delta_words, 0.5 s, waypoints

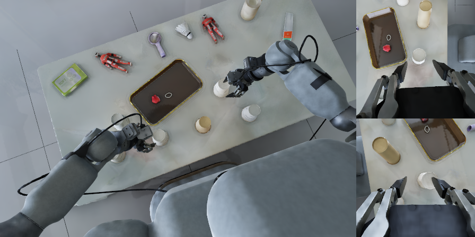R 204 1042 340, -42 91 -6, -15 0 99, 66. L -109 1015 134, 37 91 20, 47 0 -88, 65. Camera 1156, 0 98 20, 100 0 0

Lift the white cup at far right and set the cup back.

R right 22 down 3 away 35 tipaway 0 close 1 L right 0 open 1
